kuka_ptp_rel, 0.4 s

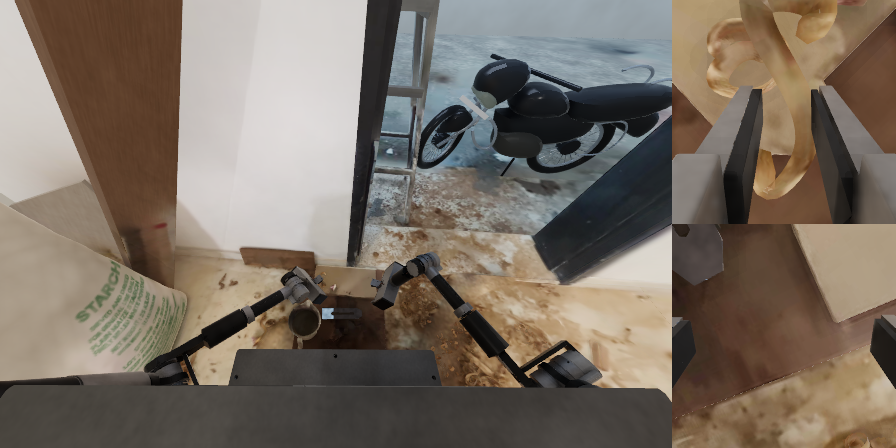R joints 119 -78 -125 -71 34 78 -39, 506 -162 140, 12 23 -97, 91 -42 1, 60. L joints -99 -96 139 -64 0 52 -2, 559 75 70, 28 -26 -92, -74 -68 -4, 15. Torso joints 91. Base. Camera 145 1 1020, 63 0 -77, 0 -100 0

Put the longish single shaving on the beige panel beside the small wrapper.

R: GRIP(59.9)
L: PTP_REL {A1 -2.76, A2 -14.31, A3 -3.52, A4 18.67, A5 17.43, A6 -8.22, A7 -21.23}
L: GRIP(0.0)
